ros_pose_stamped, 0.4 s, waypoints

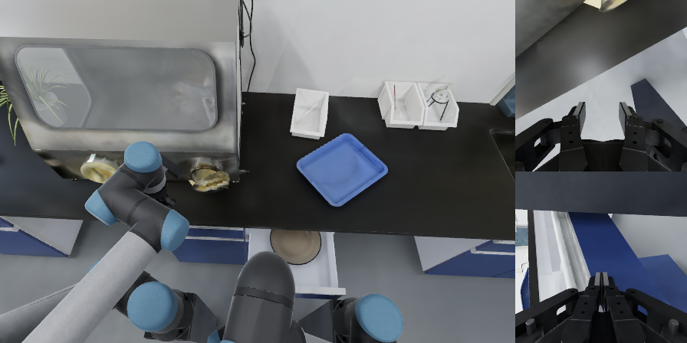R 69 -73 -104, 52 -75 -42, -24 34 -91, 1. L 296 344 241, 8 15 -99, -49 -86 -17, 40. Camera -98 38 1069, 53 0 -85, 4 -100 2
right_pose: {position: {x: 0.0685, y: -0.0728, z: -0.1045}, orientation: {x: -0.253, y: 0.803, z: -0.515, w: 0.161}}
right_gripper: {position: 0.0010}
left_pose: {position: {x: 0.2962, y: 0.3436, z: 0.2406}, orientation: {x: -0.963, y: 0.256, z: -0.020, w: 0.081}}
left_gripper: {position: 0.0398}

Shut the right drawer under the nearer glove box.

right_pose: {position: {x: 0.0887, y: -0.0728, z: -0.1142}, orientation: {x: -0.252, y: 0.804, z: -0.515, w: 0.160}}
right_gripper: {position: 0.0001}
left_pose: {position: {x: 0.2962, y: 0.3438, z: 0.2404}, orientation: {x: -0.963, y: 0.255, z: -0.020, w: 0.081}}
left_gripper: {position: 0.0401}
